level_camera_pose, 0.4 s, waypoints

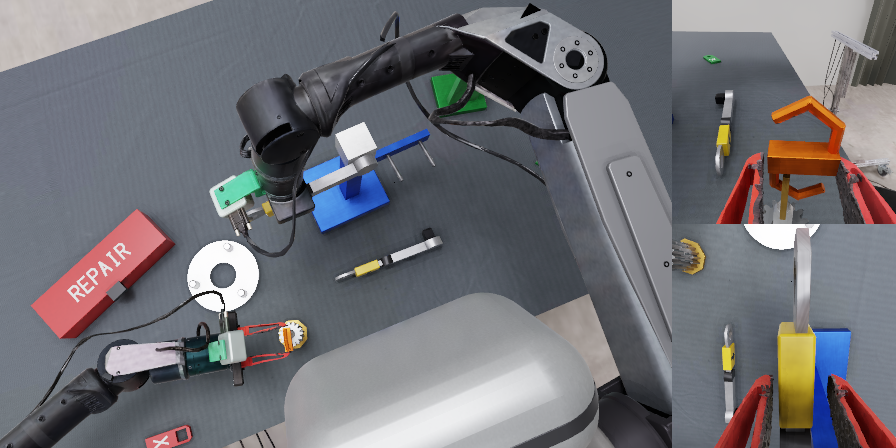R -76 655 187, -10 99 -4, -42 -1 91, 25. L -84 765 -13, 97 18 16, 16 -3 -99, 36. Camera 919, 0 97 22, 100 0 0
R481664297490599496458499591025 L479691247597518516516497401036

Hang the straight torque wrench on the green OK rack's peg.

R481663296488599494458500591000 L479691247597518516516497401000
